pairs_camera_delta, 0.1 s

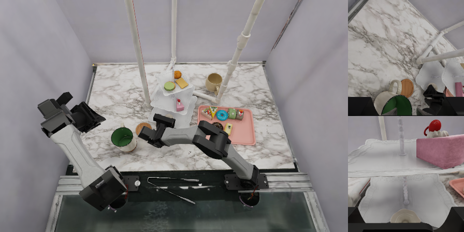R -31 19 1045, 29 -73 62, 95 29 -10, 43. L -308 24 809, 22 -26 94, 77 -55 -33, 32. Camera 961, 0 -49 -87

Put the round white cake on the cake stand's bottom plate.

R: position x=+4 y=-9 z=-6 rotation rx=-1.0 ry=+0.7 rz=-0.8 grip=-6 | L: position x=+0 y=+0 z=+0 rotation rx=+0.1 ry=+0.0 rz=+0.1 grip=+1
